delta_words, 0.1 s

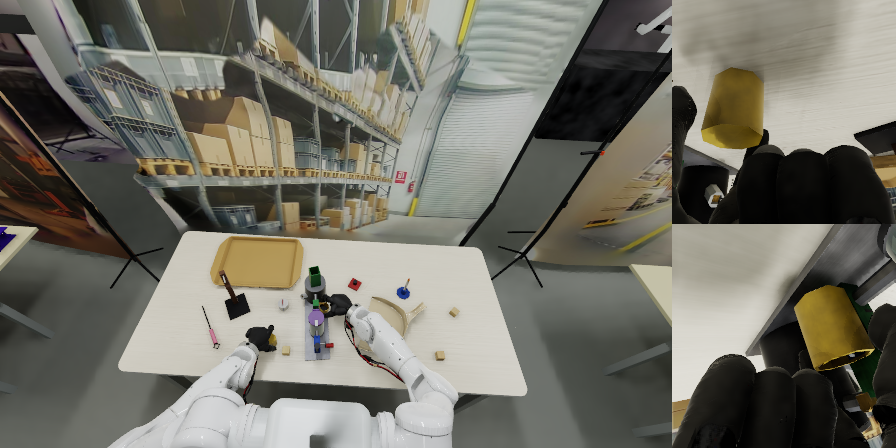R -7 1204 569, -84 55 -7, 8 0 -100, 53, tips -1 -105 209, 7 -170 203, -3 -123 128, 10 -123 116, 29 -121 107. L -235 1219 434, 45 88 12, -26 1 96, 56, tips -23 108 226, -15 176 208, -14 122 126, 0 125 114, 14 123 106. Camera 1255, 2 75 66, 100 -3 0

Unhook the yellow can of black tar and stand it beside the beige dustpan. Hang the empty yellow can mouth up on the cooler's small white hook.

R left 3 down 3 near 1 tipaway 0 open 2t501499500 L right 2 down 4 away 1 tipaway 0 open 3t501500500i500499500
